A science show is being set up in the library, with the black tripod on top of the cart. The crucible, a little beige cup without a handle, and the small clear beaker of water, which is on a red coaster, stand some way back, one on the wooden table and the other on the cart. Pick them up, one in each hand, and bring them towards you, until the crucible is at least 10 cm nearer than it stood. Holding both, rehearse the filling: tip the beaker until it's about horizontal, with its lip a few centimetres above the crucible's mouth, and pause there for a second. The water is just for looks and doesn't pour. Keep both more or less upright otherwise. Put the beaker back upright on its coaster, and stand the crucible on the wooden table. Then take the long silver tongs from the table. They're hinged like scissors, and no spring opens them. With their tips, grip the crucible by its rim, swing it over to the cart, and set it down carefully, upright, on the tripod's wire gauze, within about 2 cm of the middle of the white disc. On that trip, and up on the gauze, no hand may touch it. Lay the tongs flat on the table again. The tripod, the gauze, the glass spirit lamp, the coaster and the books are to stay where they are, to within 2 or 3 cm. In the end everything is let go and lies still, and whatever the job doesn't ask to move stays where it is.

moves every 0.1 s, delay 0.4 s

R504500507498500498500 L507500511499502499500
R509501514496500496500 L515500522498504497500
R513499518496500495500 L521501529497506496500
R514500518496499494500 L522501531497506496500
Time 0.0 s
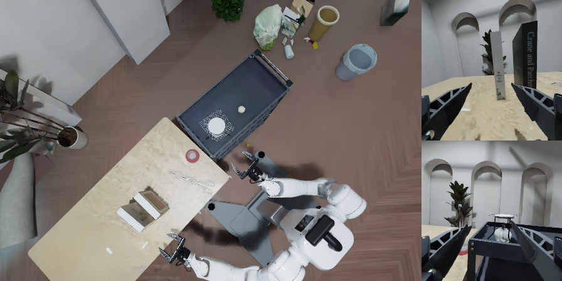C580 R531833284424484563565493576077e660842241 L426858165415497553553510584078e555832124

R513499518496499495500 L521500529497506497500
R514499520496500494500 L521500530497506497500
R515500521495500493500 L521501530497505496500
R516499522495500494500 L522500532497506496500
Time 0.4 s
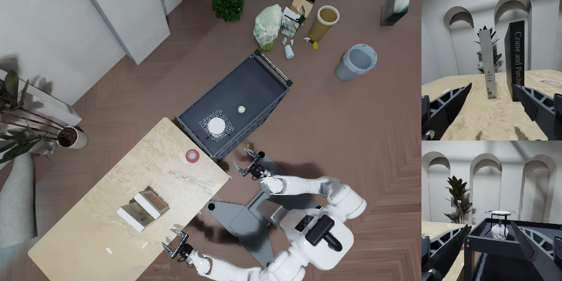C580 R534834289423493564564494577077e663841243 L432858174419503558558510581078e559832123

R510498514497500497500 L514500520498504498500
R510498514497500496500 L513500520498504498500
R512501518495499494500 L516502527497505496500
R516498523495500494500 L520501533497506496500
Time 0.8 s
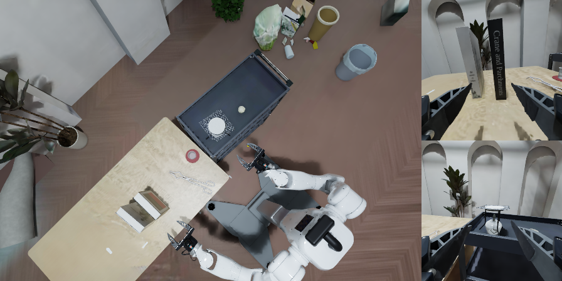C580 R539834297422505563563494578077e668838247 L440859186424510564565510576078e562832121

R510499514498500496500 L512500520499503498500
R509498514498500496500 L511500521499503498500
R511502518495499494500 L514503528497504497500
R514497524495500494500 L517500535497506497500
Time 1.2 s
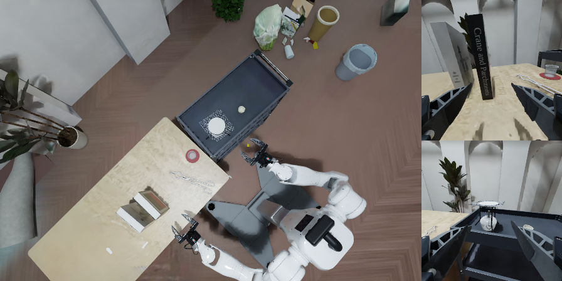C580 R544834303423515562562494579077e671836250 L446859196429516568570510571078e563832121

R509497515498500496500 L510499522499504498500
R507497515498500497500 L508499522499504499500
R508502518495499494500 L510503529497504497500
R510500525495500494500 L513502535497505497500
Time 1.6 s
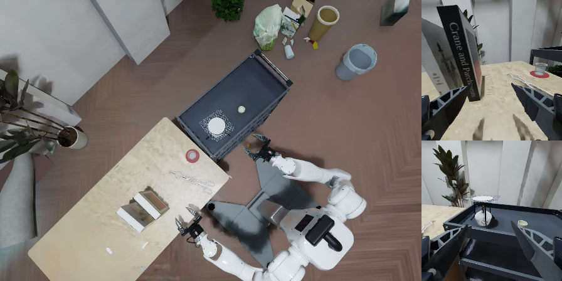C580 R548836310424525560561495579077e673834253 L452861206433522571574509567078e563832122

R506499517498500497500 L508499522499504499500
R505501516497500496500 L507501522499503499500
R506505519495500494500 L508503530498504497500
R507502526496500494500 L510504536498505497500
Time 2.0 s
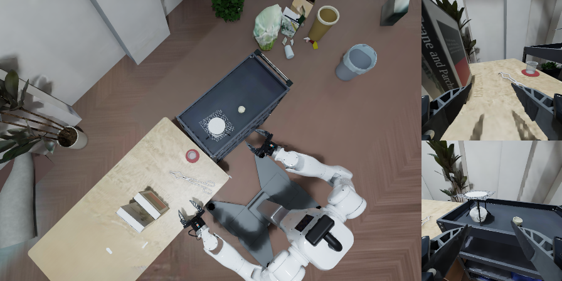C580 R551836316425534557559495580077e673833257 L456862217439527574578508562078e560833124

R504501516497500496500e500489518 L506502522499503498500
R503501517497501496500e499487521 L505504522498503498500
R503506520496499493500 L506507529497504497500
R504506526495500493500 L508506536498504497500
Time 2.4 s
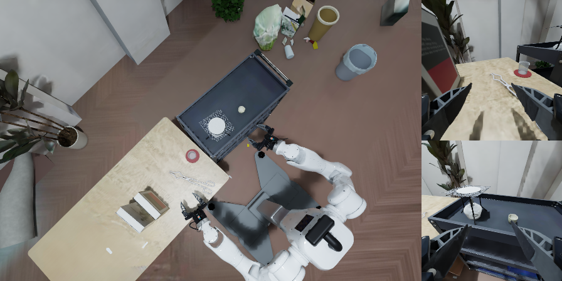C580 R554837323428543554558496581077e672831261 L459863228444531577582507557078e557834128

R502503516497500496500 L505503522499502498500
R500504516497500496500e498484521 L505504523499503498500
R499508520495499494500e496478527 L505507530498504497500
R502507528496500492500 L508506537498505497500
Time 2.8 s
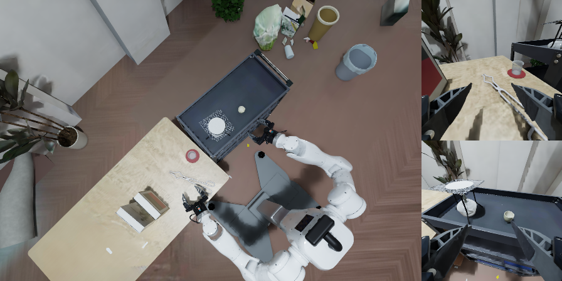C580 R555839331431552551558497582077e670827269 L462865239449535578585506553078e553835134

R501505517497500495500 L505503522499503498500
R498506516497500496500e494483517 L505504522498502498500
R496510519495499494500e490478522 L506507530497503497500
R499508526496500493500 L508504535498504497500
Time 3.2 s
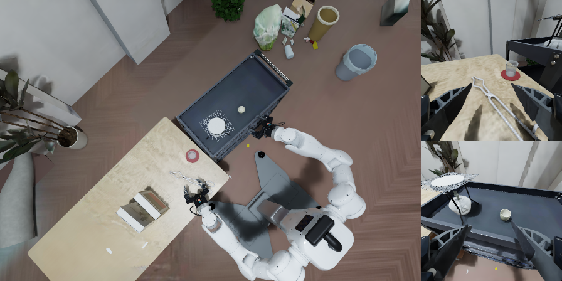C580 R554841338435560547557498582077e667821277 L464867250454539580587504548078e549836141

R499506517497501496500 L504503522499503498500
R498506513497501497500 L504503518499503499500
R496507510497499496500e493481514 L503505518499502499500
R497504512498500497500e495477516 L504503518499502498500
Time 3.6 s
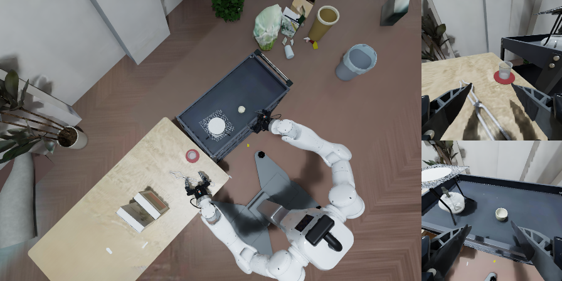C580 R553844345439567542556498583077e663815284 L466869260459543580589502545078e545836149

R502504513499500496500 L504503514
R502504509498500497500 L503502512499502499500
R500502507 L503503510
R499503505499500499500e498487507 L501501508
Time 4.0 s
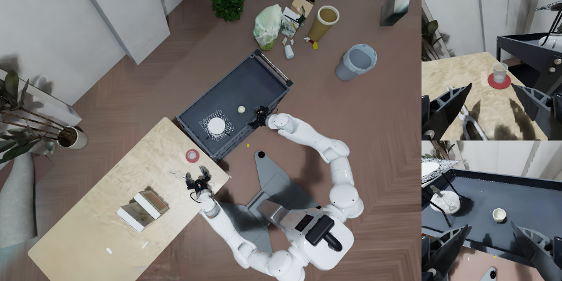C580 R551847350442572539556500583077e659810289 L467870268462545581591501541078e543836155

R499503505e498484509 L502502508
R502502508500500497500 L502502508499501499500
R501502507 L502502508
R500501503 L501500505
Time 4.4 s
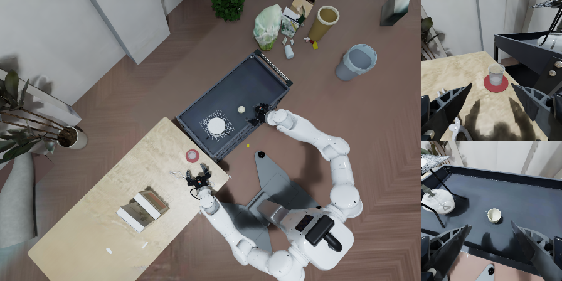C580 R551848353444574537555500583077e657806292 L468871272465546581592500540078e541835159

Re500494503 L501501502
Re500494503
R502500502
R501499502
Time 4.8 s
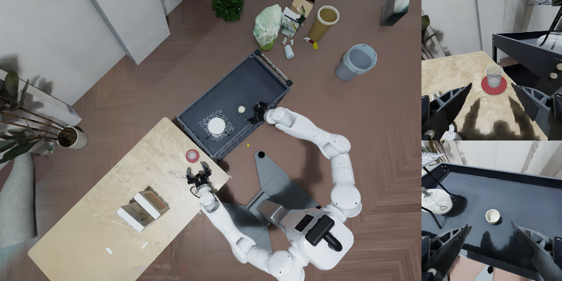C580 R551848356446576537555499583077e656802294 L469871275466547581592500539078e541835161

hold
R495510506499501500492 L497507511500500500495
R490520511499501500492 L494514522500500500495
R486527510499500499491 L494518529
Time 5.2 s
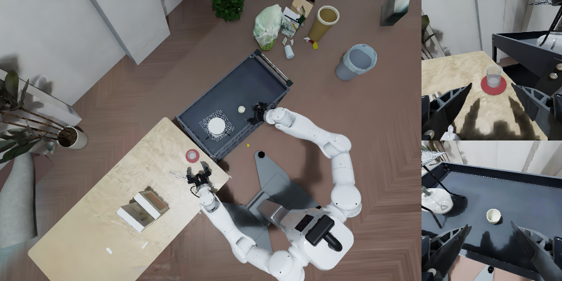C580 R551849355446576536555499583077e655801294 L469871275466547581592500539078e540834162

R485527511500499499495 L493518530
R488520508e482496502 L494514523
R490517506e484495502 L495511519
R489516507 L494511519
R493511503500500500460 L497506512500501499460
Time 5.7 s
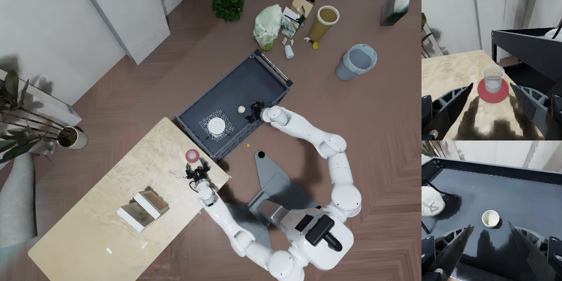C580 R548856360447576537556499583067e650802295 L466877284466547581592500539074e538832171

R497504499499500500460 L499502504500501499460
R499500499500500500460 L499500500500500500460
R499500500500500500460 L500500499500499500460
R499500499500500500460 L500500500500500500460
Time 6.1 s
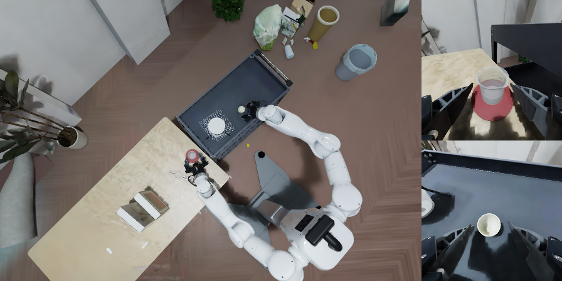C580 R544863363447576536556499583059e643801295 L464882292466547582592500539066e536827182

R499500499500500500460 L500500500500500500460
R500490498 L501492498
R501480498 L502483497
R503467499 L502471496
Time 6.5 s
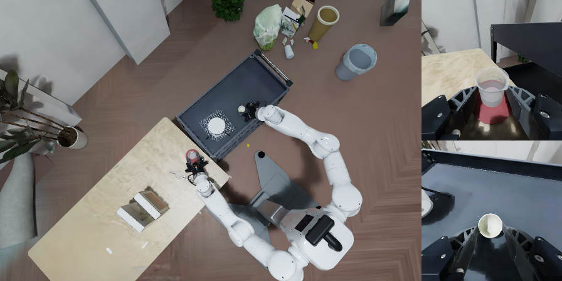C580 R543864363447576537556499583040e642801295 L464882292466547582592499538046e535826183

R504461500 L502465494
R503460500 L503464495
R503462499e510482506 L502466495
R502477500e507486505 L500480497
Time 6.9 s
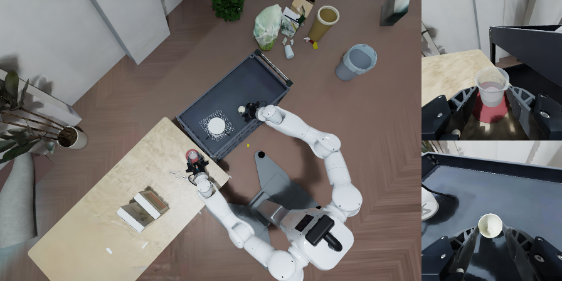C580 R543859362447577536555499583040e644800296 L465878292467548581592499538046e536828181

R503493502 L498492498
R503503501 L499500498
R502501501 L499499499
R502501501 L498498499
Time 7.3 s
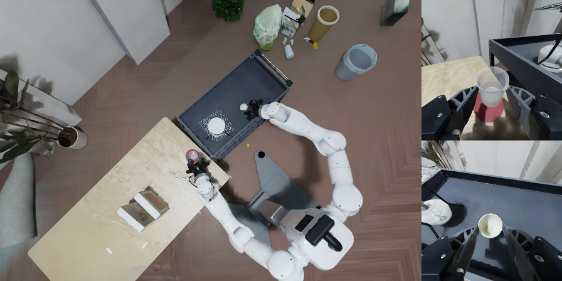C580 R544844361446576536556500583040e647795297 L467866290467548581592499538046e537830175

R502501501 L498498499
L499499499
hold
hold
hold
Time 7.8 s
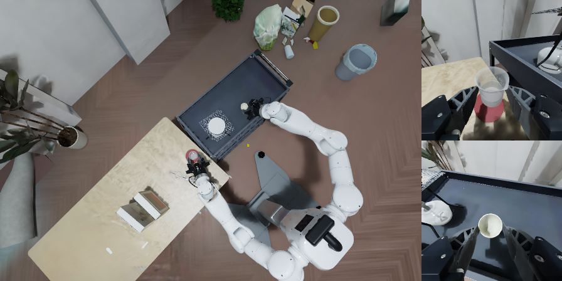C580 R544843361447576536556499583040e648794298 L467865290467547581592499538046e537830175

R504499488500495500490 L508493491500502500490
R508498476500491500490 L517486482500504500490
R511498471500489500490 L520482478500505501490
R511498470500489500490 L521482477500505501490
R512498471500489500490e525485500 L522482477500505500490
R507499482500493500490e516485501 L513490486500503500490
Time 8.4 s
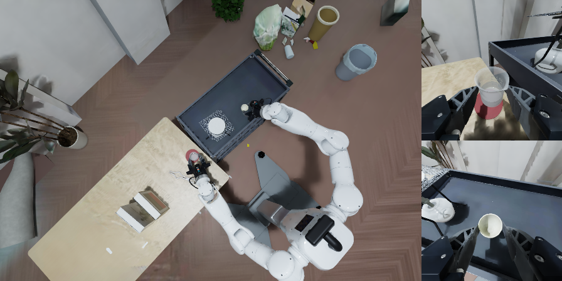C580 R545843358445576534552499586040e651794298 L469863287468547582593499537046e537831171

R507499482500493499490 L514489487501503501490
R504498472500490500490 L521485483500505500490
R505497468501489501490 L524482479500505500490
R504498479500493500490 L515487486500503501490
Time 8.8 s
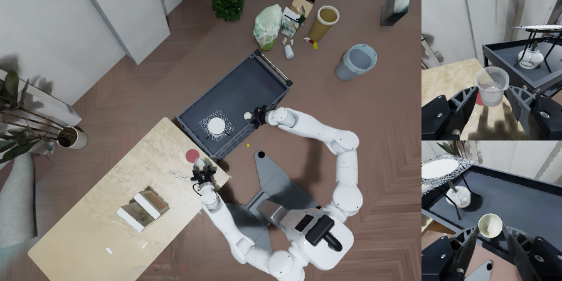C580 R550843346441577525538500592040e660790297 L477856279473548584595499531046e539834160

R502500478500493500490 L518488490500504500490
R499500470500491500490 L525484489500505500490
R498500464500489500490 L529481488500506500490
R499500477500493500490e504492500 L520488492500504500490
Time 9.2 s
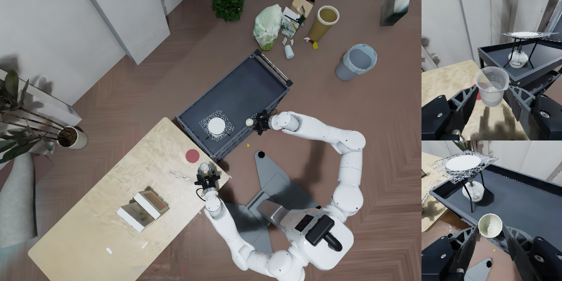C580 R552842335438576517526500597040e666787297 L485850272478547585597500525046e541834152

R496501479500494500490e501493501 L520489498500504501490
R492500474500493500490 L528487501500505500490
R489500466500491501490 L534483503501506500490
R492499477500493501490 L523490503500504500490e496497494
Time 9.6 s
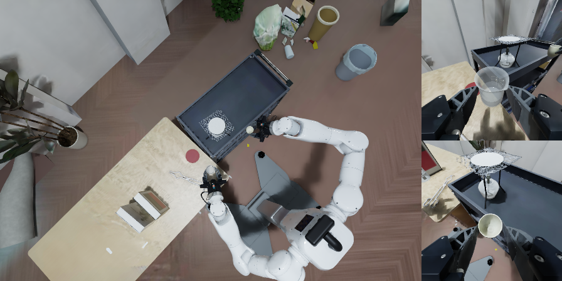C580 R552843324436577509514500599040e668786296 L494844268484547587598499519046e542834146

R491501480500495500490 L523491507500504500490e494497499
R488501479500495500490 L527490511500505501490
R485501473500494501490 L534486515501505500490
R490501482500496500490 L523490511500503500490
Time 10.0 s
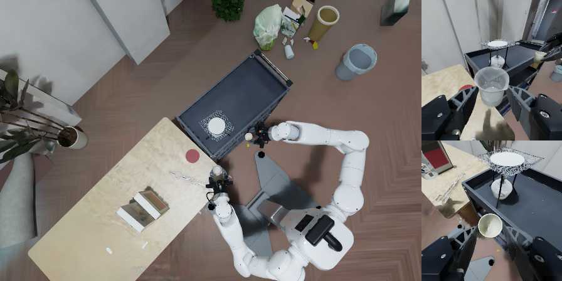C580 R549843314436577503504500600040e668785297 L504838268489547588599499513046e543834145

R490501481500496500490e491497503 L523490512502505504490e492496504
R487502478500495500490e488497504 L526489516503507508490e488494502
R487501480500495500490 L524491513502507507490
R487500481500496501490 L512494509504506511490
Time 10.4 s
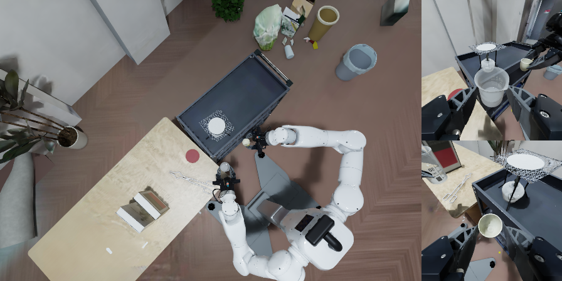C580 R545844306436577499498499600040e665786297 L515835272494547588600500507046e542834146

R486500480500496501490 L505497508506506516490
R487501478499495500490 L503502506505507517490
R488502479499496500490 L501502505505507517490
R489501482500496500490 L498504504505506518490
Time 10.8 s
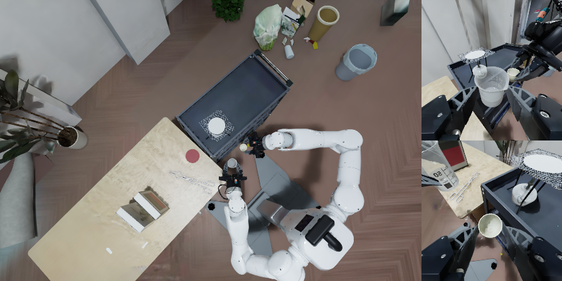C580 R541845299436577496492499600040e661786298 L523831277496543590600509499046e539832148

R490501484500496500490e489495503 L499504505505506518490
R492501486500497500490e490493503 L499503505505505517490
R492500489 L499502505505505517490
R493500489500498501490 L500502505505506517490
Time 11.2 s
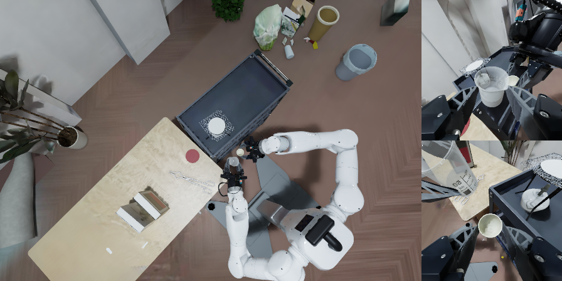C580 R537845291436577492487499599040e657787299 L524829280495533594593535492046e535829144

R493500489500497501490 L499502506505506517490
R494500491 L499502506505506517490
R495500492499498500490 L499502505505506517490
R497500495e495493502 L499502505505505517490
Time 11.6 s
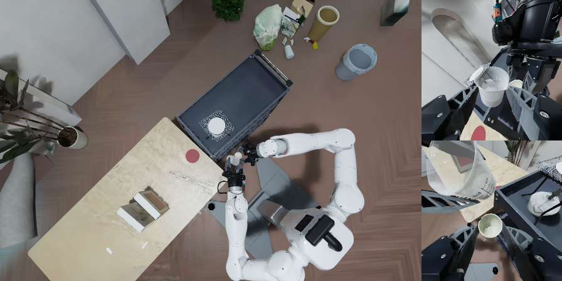C580 R534846286437577490484499599040e653786300 L524829283496524597580558489046e532826142

R498500498e496491502 L500501505505505517490
R499499500 L501501506506506517490
R499499500 L500501506506506517490
R498498500 L501502505505505517490
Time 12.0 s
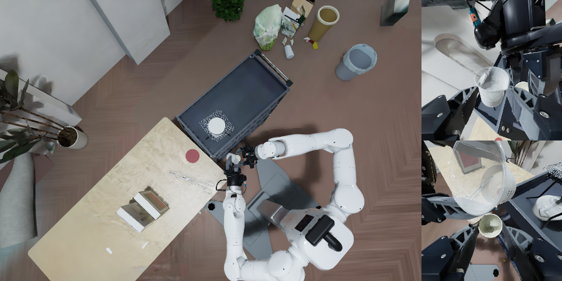C580 R532847283437576488481500598040e651786300 L524828285500515599562578489046e529824142

R498498500 L502500505505505518490
R499498500 L502501506505506517490
L501501506505506517490
Re498493501 L501501505505505515490
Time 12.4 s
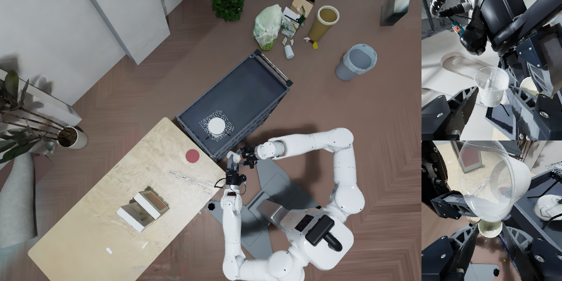C580 R532847283437577488481500598040e651784300 L525828287505506600539592492046e527823143

Re498492501 L502500505504504512490
L501501503502502506490
hold
hold
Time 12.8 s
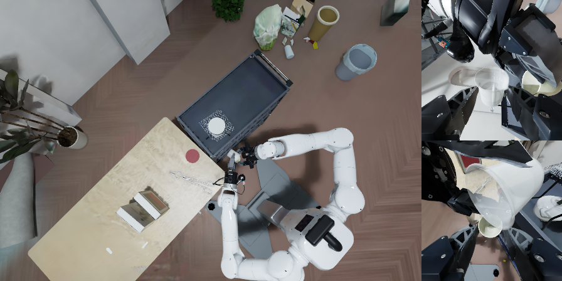C580 R532846283437576487481500598040e651784300 L526827289513500599513599498046e525822146

hold
hold
hold
hold
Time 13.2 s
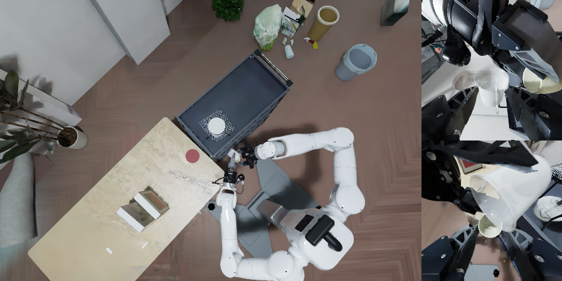C580 R532846283437576487480500598040e650783300 L526827290515499599506600501046e525821147

hold
hold
hold
hold
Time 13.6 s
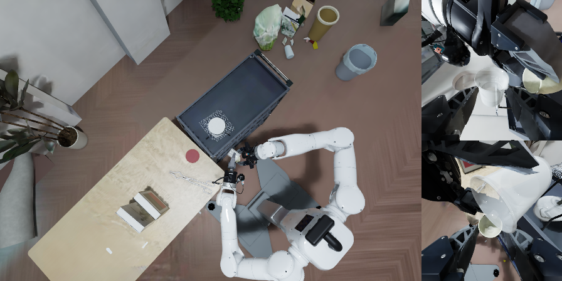C580 R532846283437576488480500598040e650782300 L526827290516499599506600500046e525821147

hold
hold
hold
hold
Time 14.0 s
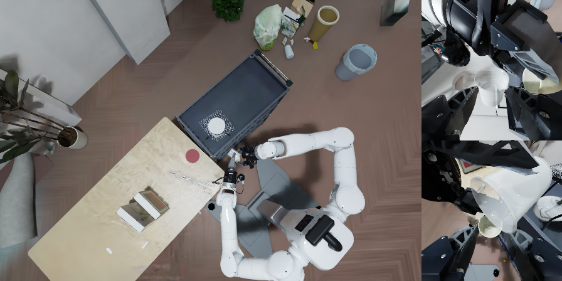C580 R532846283437576488480500598040e650782300 L526827290516499599506600500046e525821147

hold
hold
L500500499499499496490
L499501498497497492490
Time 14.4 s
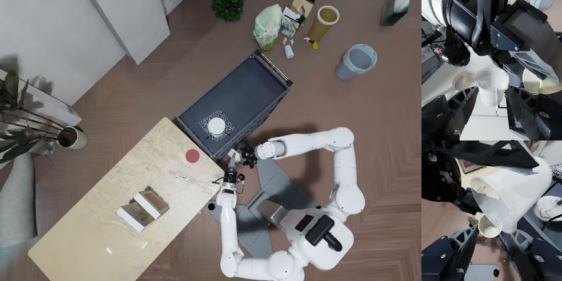C580 R532846283437576488481500598040e650782300 L526827290516499599506600500046e525821147

L498501496495496488490
L498500495495495485490
L497501494495494484490
L498501494494494484490
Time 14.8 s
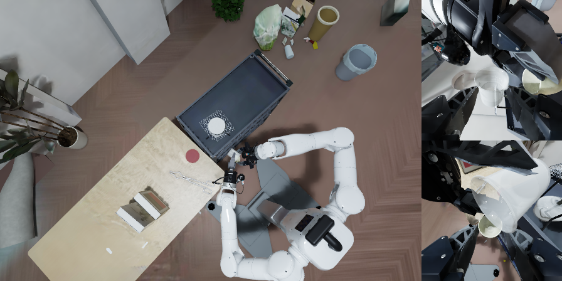C580 R532846283437576488481500598040e650782300 L526828290514499599510600499046e525821147

L498501494494495484490
Re498494501 L498500493495495484490
Re498493501 L498501493494494484490
L499501494494494484490
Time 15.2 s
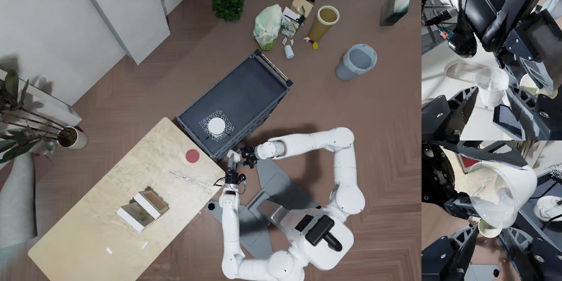C580 R532846283437576488481500598040e650782300 L525829288507505600532595493046e527823145

L500500494495495483490
L501500494495495483490
L501499494494495484490
L502499494494495483490
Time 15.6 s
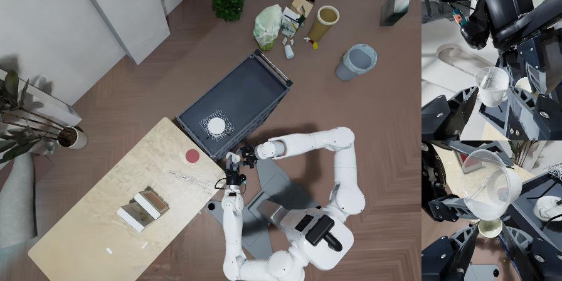C580 R532846283437576488481500598040e650781301 L524830286500513599554583489046e528824143

L501498494495494483490e510509502
L502499495495495484490
L503498495495495483490
L502498494495494483490
